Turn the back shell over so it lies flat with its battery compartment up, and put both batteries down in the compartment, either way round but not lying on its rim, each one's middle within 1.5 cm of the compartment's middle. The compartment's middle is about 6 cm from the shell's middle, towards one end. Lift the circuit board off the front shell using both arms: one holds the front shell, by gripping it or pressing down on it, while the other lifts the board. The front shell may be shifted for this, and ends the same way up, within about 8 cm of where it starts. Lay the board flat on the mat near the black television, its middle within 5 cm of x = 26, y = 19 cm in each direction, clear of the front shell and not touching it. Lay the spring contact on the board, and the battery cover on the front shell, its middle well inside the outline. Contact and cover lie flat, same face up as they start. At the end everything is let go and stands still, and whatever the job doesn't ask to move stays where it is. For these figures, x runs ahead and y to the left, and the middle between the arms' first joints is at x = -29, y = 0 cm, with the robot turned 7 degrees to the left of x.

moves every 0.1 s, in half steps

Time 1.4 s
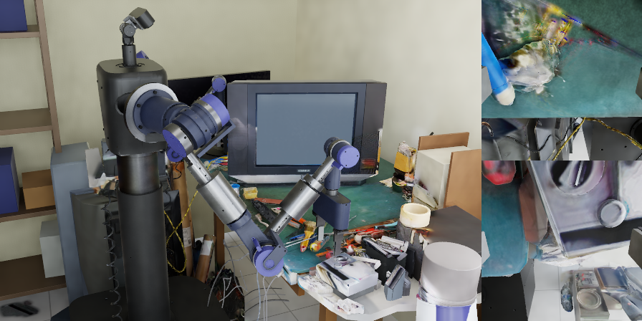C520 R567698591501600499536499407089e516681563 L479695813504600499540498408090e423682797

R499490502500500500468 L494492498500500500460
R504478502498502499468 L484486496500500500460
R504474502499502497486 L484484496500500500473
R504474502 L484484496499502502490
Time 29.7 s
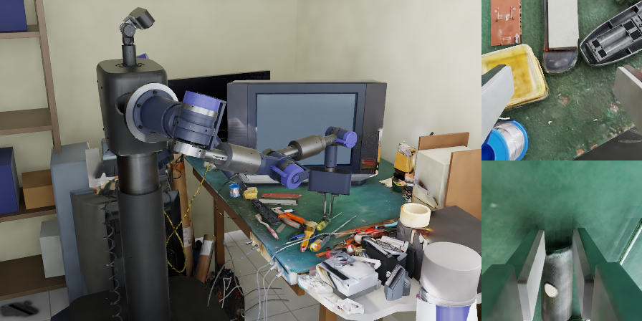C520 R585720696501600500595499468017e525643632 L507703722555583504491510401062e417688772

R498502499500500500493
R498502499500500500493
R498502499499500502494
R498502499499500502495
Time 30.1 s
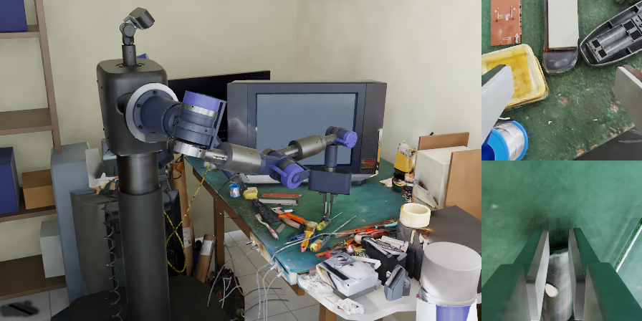C520 R585719696501600500595500468011e525643632 L507703722555583504491510401062e417688772

R498502499500500500495
R498502499500500500495
R496504498500500500495
R496504498500500500495
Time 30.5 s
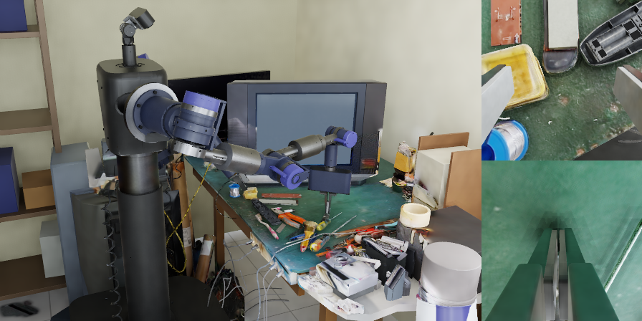C520 R585719696501600501595500468001e525643632 L507703722555583504491510401062e417688772

R498504499
hold
R497502497
R496502498
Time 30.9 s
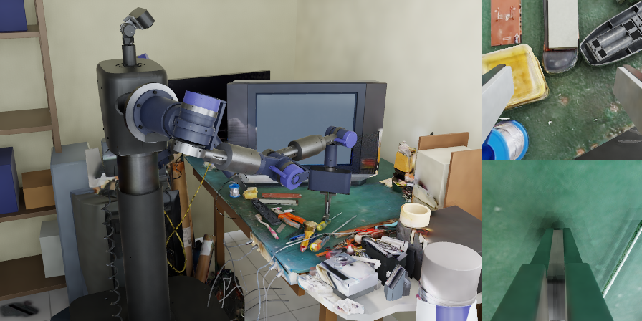C520 R585719696501600501595500468000e525644632 L507703722555583504491510401062e417688772

R497496503
R496488505
R494480504
R495474502
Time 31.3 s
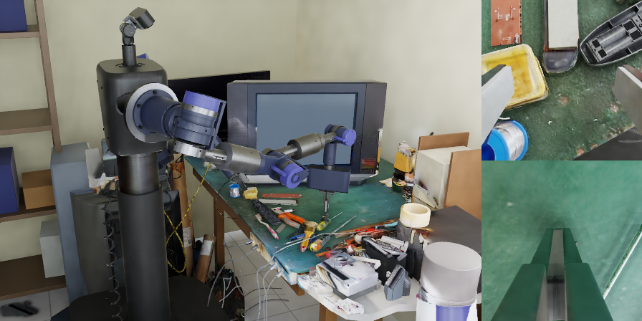C520 R583717696500600500595500469000e525643632 L507703722555583504491510401062e417688772

R495474502
R496478500
R497488501
hold
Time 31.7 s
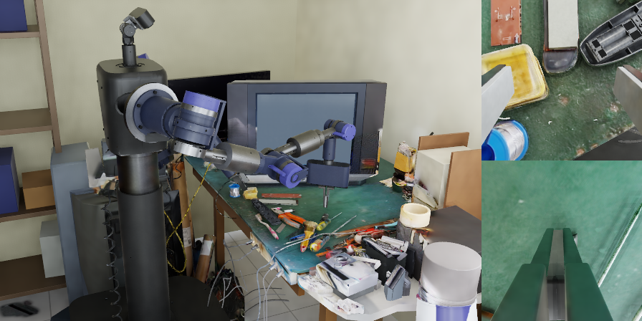C520 R583713697500600501595500468000e524643633 L507703722555583504491510401062e417688772

hold
hold
R500500500500500500540
R500500500500500500540
R500500500500500500531
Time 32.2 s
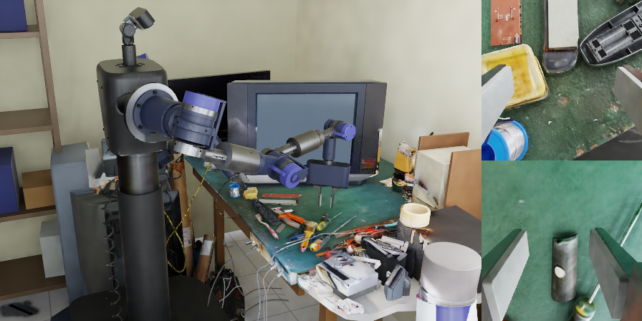C520 R583713697500600501595500468042e524643633 L507703722555583504491510401062e417688772

R500500500500500500510
hold
hold
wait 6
R498500488500500500495
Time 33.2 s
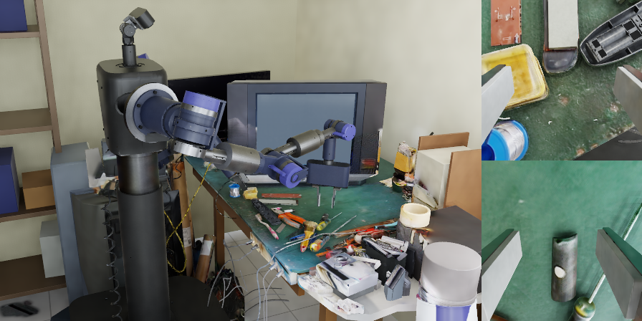C520 R583713696500600501595500468046e524644633 L507703722555583504491510401062e417688772

R496502477500500500495
R494504472500500500493
R494504472500500500493
R496504479500500500494
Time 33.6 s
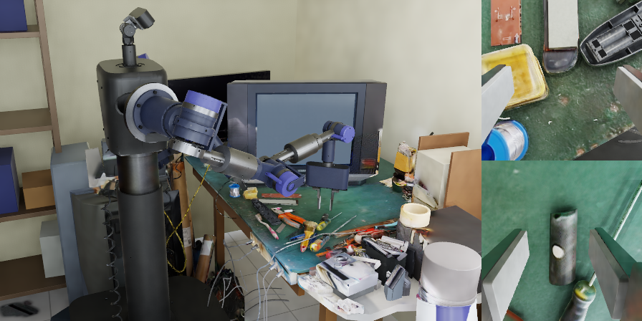C520 R581713691500600500595500469037e521650630 L507703722555583504491510401062e417688772

R497512481500502500500
R497518481
R496520483
R498516488
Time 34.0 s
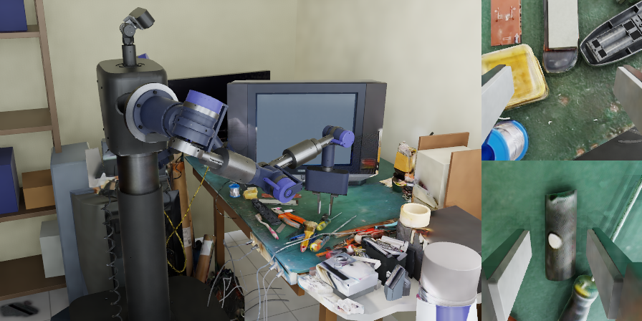C520 R581717688500600500595500468035e520653628 L507703722555583504491510401062e417688772

R500516496
R500516500
R500512500
R500508500
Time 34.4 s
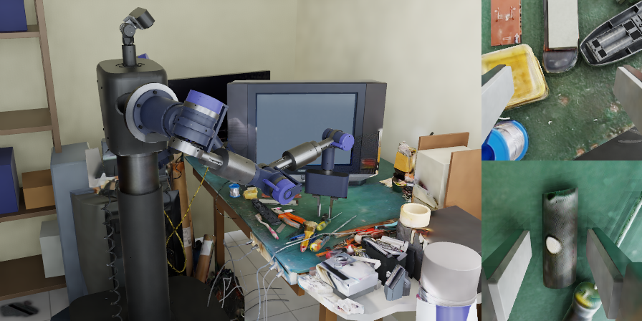C520 R581719688500600500595500468035e519654627 L507703722555583504491510401062e417688772

R500508500
R500506500
hold
R500502500500502500495
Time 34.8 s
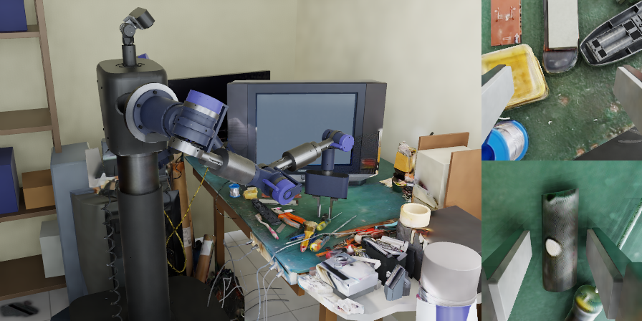C520 R581720688500600501595500467033e519654627 L507703722555583504491510401062e417688772

R500502500500502500495
R500502500499500502493
R498502499499500502493
R498502499500500500493
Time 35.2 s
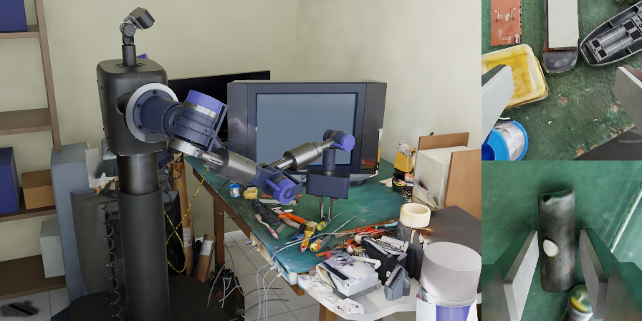C520 R582720687501600500594500467025e520654627 L507703722555583504491510401062e417688772

R501502498500500500493
R498502499500500500493
R498502499500500500495
R498502499500500500495
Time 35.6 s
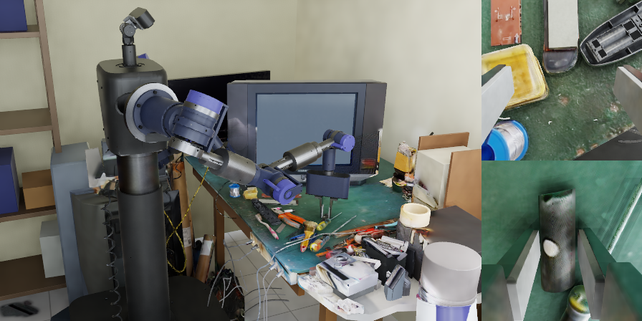C520 R582720687501600501594499467024e520654627 L507703722555583504491510401062e417688772

R498494499500500500507
R498486499
R500478500
R500474500
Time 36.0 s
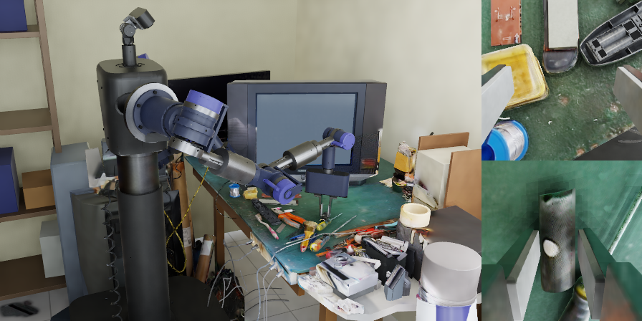C520 R581717687500600500594500467024e520654627 L507703722555583504491510401062e417688772

R502472501
R502476501
R500488500
hold
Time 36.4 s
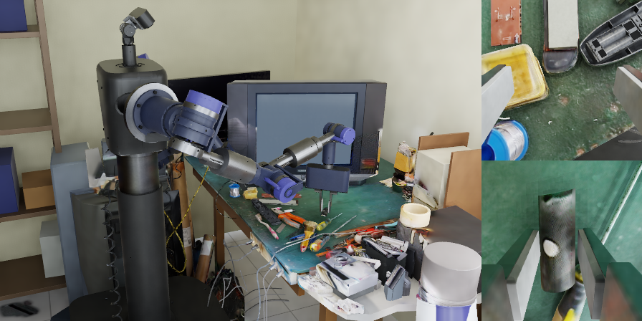C520 R581713687500600500594500467024e520653628 L507703722555583504491510401062e417688772

Re509500495
Re509500495
hold
hold
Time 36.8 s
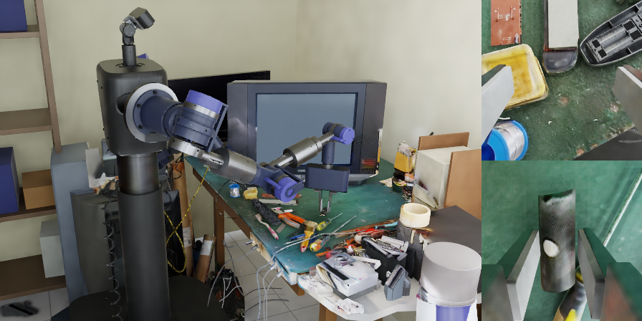C520 R581713687500600500595500468024e520653627 L507703722555583504491510401062e417688772

hold
hold
R499500502e502498501
R495498507500504500500e501498503
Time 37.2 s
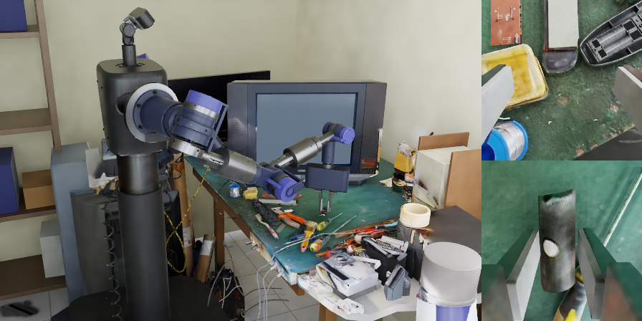C520 R581713687500600500595500468024e521653627 L507703722555583504491510401062e417688772

R490498513500510500500e498498504
R486500518500514500500e498496506
R482498523500516500500e495496507
R475498529502520501500e494496510
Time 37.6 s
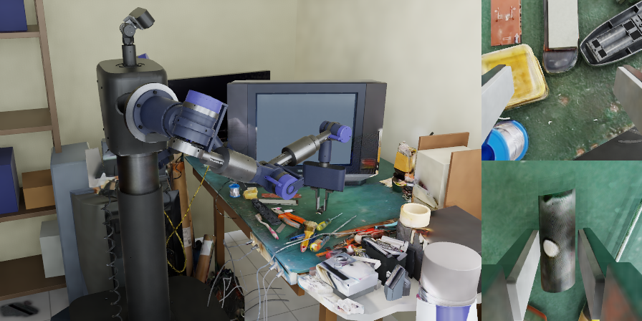C520 R577713691500600500590500455024e520652629 L507703722555583504491510401062e417688772

R472498532502524501500e491496511
R467498534500526500500e491494511
R465498538500528500500e490494513
R463498539502530501500e490494513
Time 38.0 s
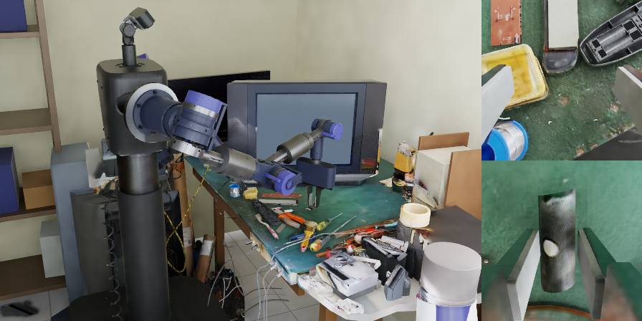C520 R570713699500600501577501437024e518651631 L507703722555583504491510401062e417688772

R461498538502532501500e490494513
R459498537500534500500e489492515
R456498538500534500500e489490517
R457500536500536500500e489492517
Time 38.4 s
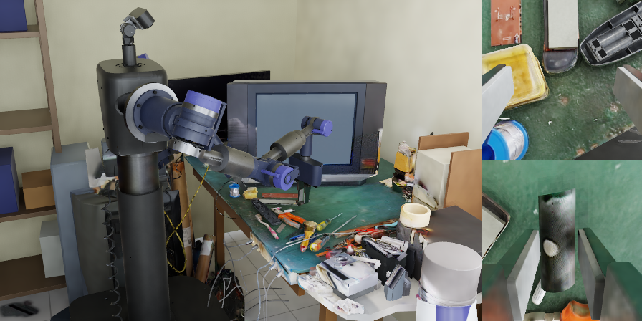C520 R562712706500600501560501420024e516650634 L507703722555583504491510401062e417688772

R458500535499536502500e489490515
R456500534499534502500e489490515
R459498531500534500500e488494514
R460500529500534500500e488494513
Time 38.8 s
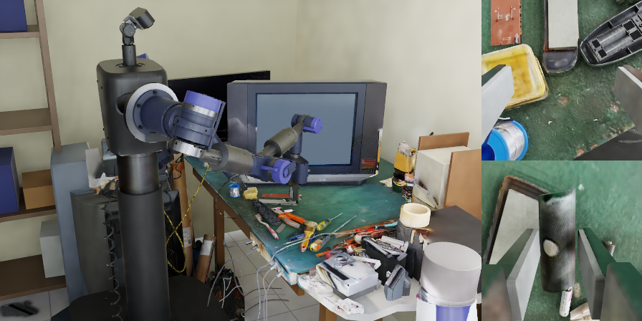C520 R552712714499600501531501405024e513649637 L507703722555583504491510401062e417688772

R462500525498532499500e488494513
R465500522498530499500e489494511
R468500521500528500500e492494510
R469502518500526500500e493496508
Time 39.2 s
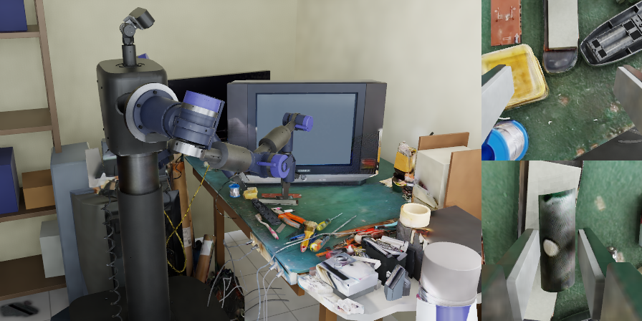C520 R544713718500600501508501400024e511647639 L507703722555583504491510401062e417688772

R472502515500524500500e493496508
R478500512498520499500e493494508
R483500510498514499500e495494507
R488500508500510500500e497498503
